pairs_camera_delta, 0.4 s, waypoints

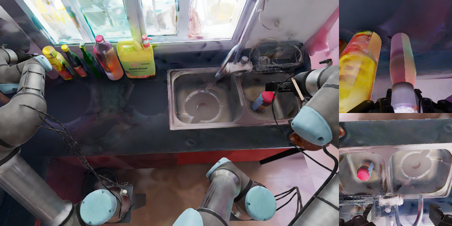R 386 -88 658, -1 -6 100, -100 1 -1, 87. L -728 -305 1027, 4 -28 96, -100 -4 3, 38. Camera 987, -2 -40 -92

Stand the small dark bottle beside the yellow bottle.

R: grip=+1 | L: position x=+0 y=+3 z=+4 rotation rx=-0.3 ry=+0.1 rz=-0.1 grip=-38
